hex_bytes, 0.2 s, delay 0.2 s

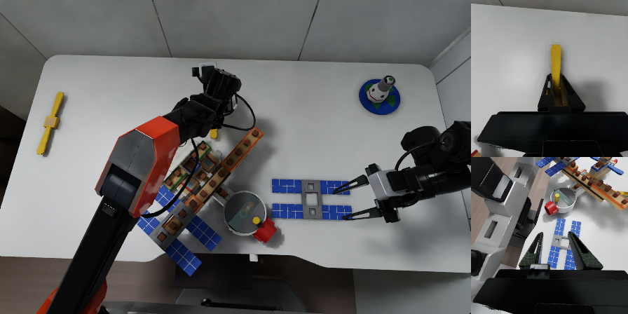R 215 536 82, -79 59 -18, -21 3 98, 45. L -67 675 406, -7 72 69, 100 2 9, 14. Camera 690, 0 95 32, 100 0 0

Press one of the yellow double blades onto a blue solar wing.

8008008008008008008818378017D18027F9803FFF
